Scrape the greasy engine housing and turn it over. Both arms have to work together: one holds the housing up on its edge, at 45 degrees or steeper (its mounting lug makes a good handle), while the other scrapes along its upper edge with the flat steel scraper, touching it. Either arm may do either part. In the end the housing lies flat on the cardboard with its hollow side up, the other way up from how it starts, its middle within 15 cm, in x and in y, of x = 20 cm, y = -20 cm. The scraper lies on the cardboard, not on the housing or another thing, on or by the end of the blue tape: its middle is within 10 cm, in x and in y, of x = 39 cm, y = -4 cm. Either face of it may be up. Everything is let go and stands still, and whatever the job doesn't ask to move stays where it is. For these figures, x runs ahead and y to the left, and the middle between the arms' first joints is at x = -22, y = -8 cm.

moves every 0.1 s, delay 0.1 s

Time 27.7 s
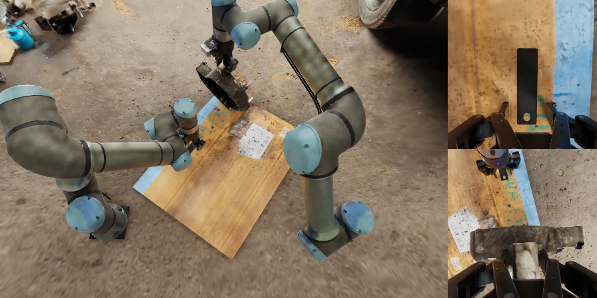C566 R502701426500600501437499578049 L467771373500600500421500561058

R501502499 L500500500500500500460
R501502499 L500500500500500500460
R501502499 L500500500500500500460
R501503499 L500500500500500500470
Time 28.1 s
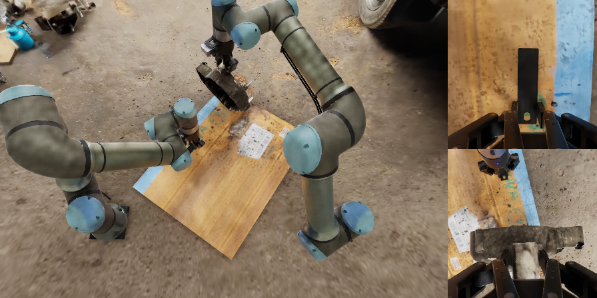C566 R502701426500600501437499578049 L468771373500600500421500561031

R501503499 L500500500500500500470
R501502499 L500500500500500500470
R501502499
R501502499
R501503499
R501503499
R501503500
R501502500
R500502500
R500503499
R500503499
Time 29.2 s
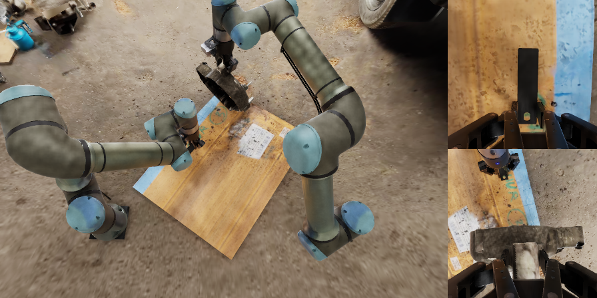C566 R502701426500600500437499578049 L468771373500600500421500561031

R501503499
R501502499
R501502499
R501502499
R501502499
R501502499
R501502499
R501502499
R501502499 L498495502
R501502499 L497489503
R501502499 L497487504
R501502499 L499485505503496499490
R501502499 L498485506505493498490
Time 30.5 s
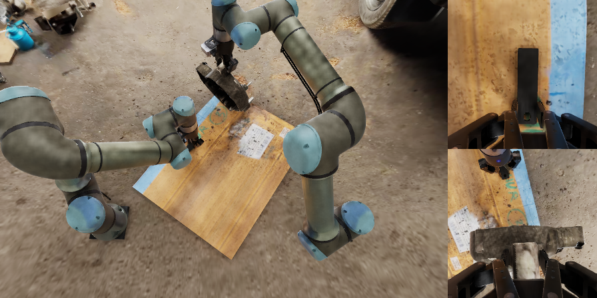C566 R502701426499600501437499578049 L466768374500600500420500560031

R500502499 L497483506507491497490
R501502499 L498486505506493498490
R501502499 L498486505506493497490
R501502499 L498486506506492497490
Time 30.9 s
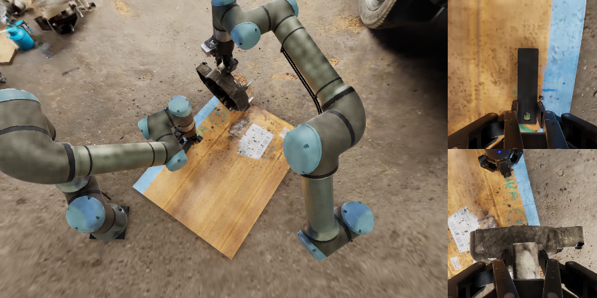C566 R502701426500600501437499578049 L465763376502600507415498553031

R501502499 L497484506506491496490
R501502499 L498486505505493497490
R501502499 L498486505505493497490
R501502499 L497486505506493497490
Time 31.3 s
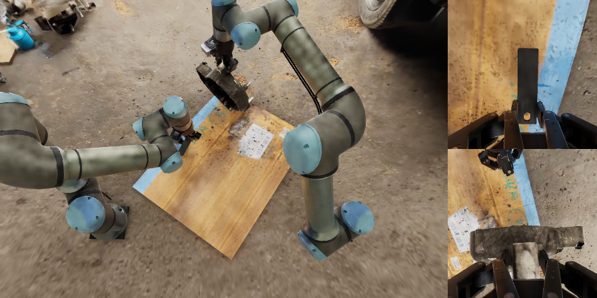C566 R502701426500600501437499578049 L464758378504599514410498544031

R501502499 L497484506506491496490
R501502499 L497486505505493496490
R501502499 L498486506505493496490
R501502499 L497486506506493496490
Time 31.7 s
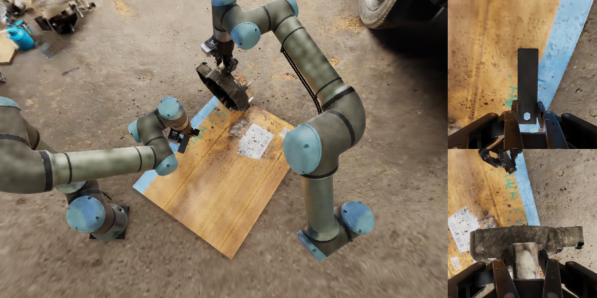C566 R502701426500600501437499578049 L462754380507597521406499535031

R501502499 L497484507506491495490
R501502499 L497487505505493496490
R501502499 L497487506505493496490
R501502499 L497486506506493495490
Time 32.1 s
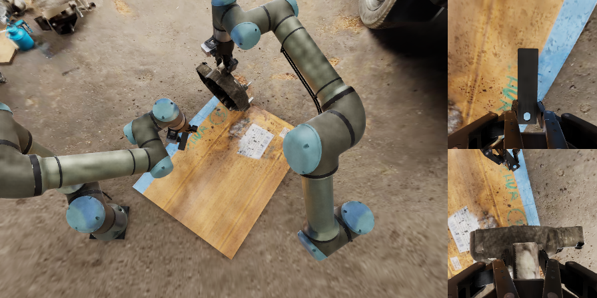C566 R502701426500600501437499578049 L461749382509595528403501526031

R501502499 L496484507506491494490
R501502499 L497487505505493495490
R501502499 L497487506504493495490
R501502499 L497486506505493495490
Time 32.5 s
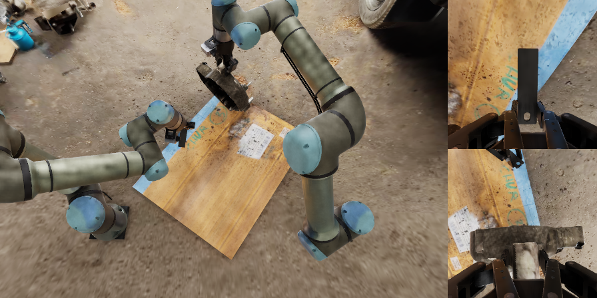C566 R502701426500600501437499578049 L459745385511593536402506517031

R501502499 L496484508506492494490
R501502499 L497487506505494495490
R501502499 L497487506505494494490
R501502499 L497486506505493494490
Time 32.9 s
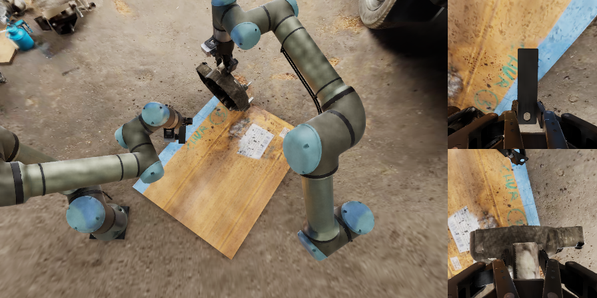C566 R502701426500600500437499578049 L458740387514589543401512508031

R501502499 L496484508505492493490
R501502499 L497487506504493495490
R501502499 L496487506504494494490
R501502499 L496486507505493494490
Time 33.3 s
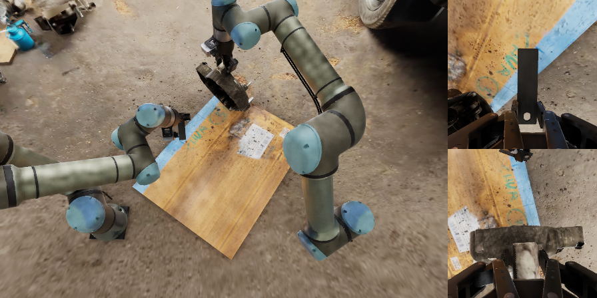C566 R502701426500600500437499578049 L456736389516586548402518501031

R501502499 L496484508506493493490
R501502499 L497487507505494494490
R501502499 L497487506504494494490
R501502499 L496487507504494493490
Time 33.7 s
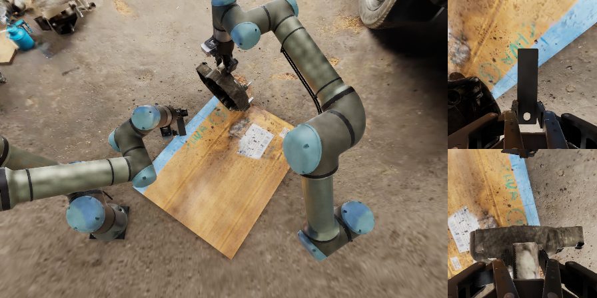C566 R502701426500600500437499578049 L455731392518582555403525494031

R501502499 L495485508505493492490
R501502499 L496487507505494493490
R501502499 L496487507504494493490
R501502499 L497486507504494493490
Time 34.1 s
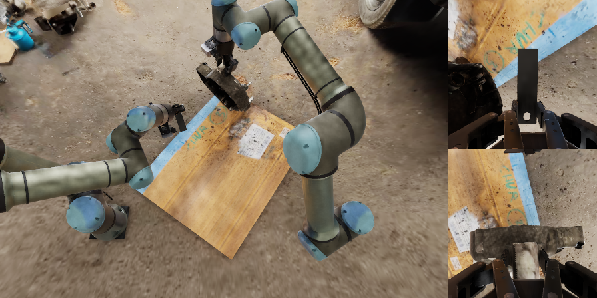C566 R502701426500600500437499578049 L453726395520576561407534487031

R501502499 L496485508505494492490
R501502499 L497487507504494493490
R501502499 L496488507504495493490
R501502499 L496487508504494492490
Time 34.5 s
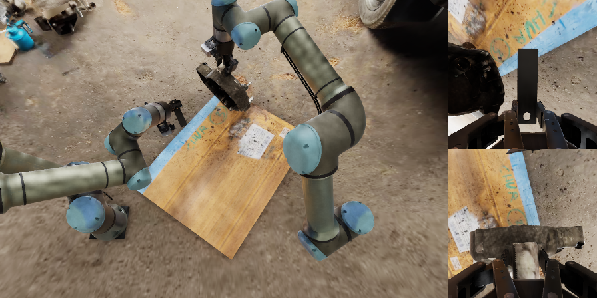C566 R502701426500600500437499578049 L452722397521572566411542483031

R501502499 L495485509505494491490
R501502499 L497487507504495493490
R501502499 L496487508504495493490
R501502499 L496487509504495492490
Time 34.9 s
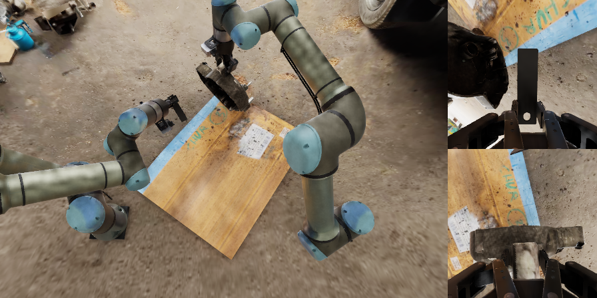C566 R502701426500600500437499578049 L450718400523566571416551480031

R501502499 L496486510505494490490
R501502499 L497489508504496493490
R501502499 L497489508504496493490
R501502499 L497488509504496492490
